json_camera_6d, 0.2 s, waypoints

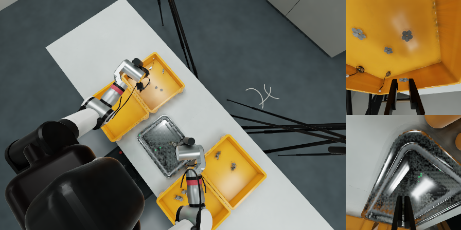R 40 201 942, 0 18 98, -35 92 -17, 3. L -214 -276 1011, -3 1 100, -99 16 -3, 18. Camera 1019, 0 -18 -98
{"right": {"position": [0.040, 0.201, 0.942], "rotation": [0.938, 0.340, -0.065, -0.346, 0.923, -0.170], "gripper": 0.003}, "left": {"position": [-0.214, -0.276, 1.011], "rotation": [0.163, 0.987, -0.009, -0.986, 0.163, -0.031], "gripper": 0.018}}

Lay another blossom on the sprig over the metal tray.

{"right": {"position": [0.040, 0.201, 0.942], "rotation": [0.938, 0.340, -0.065, -0.346, 0.923, -0.171], "gripper": 0.000}, "left": {"position": [-0.213, -0.276, 1.010], "rotation": [0.164, 0.986, -0.010, -0.986, 0.164, -0.029], "gripper": 0.013}}
